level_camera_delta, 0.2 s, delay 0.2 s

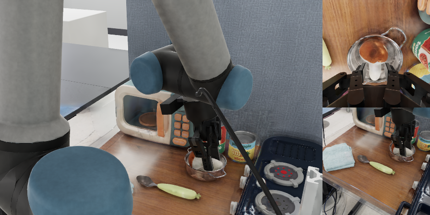R 117 441 687, 21 97 -12, 49 0 87, 36. Camera 479, 0 41 91, 100 0 0

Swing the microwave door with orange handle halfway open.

R496463503500500500509
